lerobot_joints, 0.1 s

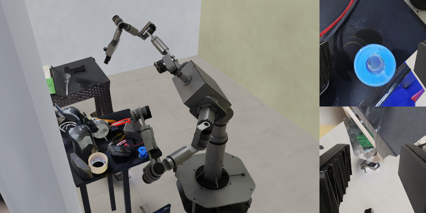R joints 130 28 -44 -80 92 112 45, 697 -556 222, 39 -14 -91, -35 -94 0, 41. L joints -58 33 -23 -108 -118 99 30, 569 235 92, -18 -37 -91, -90 44 0, 72. Base. Camera 742 1563 1246, -16 -81 -56, -98 20 0
{"right_j1.pos": 129.6, "right_j2.pos": 27.9, "right_j3.pos": -43.7, "right_j4.pos": -79.7, "right_j5.pos": 91.6, "right_j6.pos": 111.9, "right_j7.pos": 45.4, "right_grip.pos": 57, "left_j1.pos": -57.6, "left_j2.pos": 33.5, "left_j3.pos": -23.1, "left_j4.pos": -108.1, "left_j5.pos": -118.1, "left_j6.pos": 99.2, "left_j7.pos": 30.4, "left_grip.pos": 100, "forward.pos": 0.0, "left.pos": 0.0, "turn_left.pos": 0.0}

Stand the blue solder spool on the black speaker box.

{"right_j1.pos": 129.6, "right_j2.pos": 27.9, "right_j3.pos": -43.7, "right_j4.pos": -79.7, "right_j5.pos": 91.6, "right_j6.pos": 111.9, "right_j7.pos": 45.4, "right_grip.pos": 56, "left_j1.pos": -57.3, "left_j2.pos": 33.1, "left_j3.pos": -23.0, "left_j4.pos": -108.5, "left_j5.pos": -117.8, "left_j6.pos": 98.8, "left_j7.pos": 30.8, "left_grip.pos": 100, "forward.pos": -0.1, "left.pos": -0.2, "turn_left.pos": 0.0}
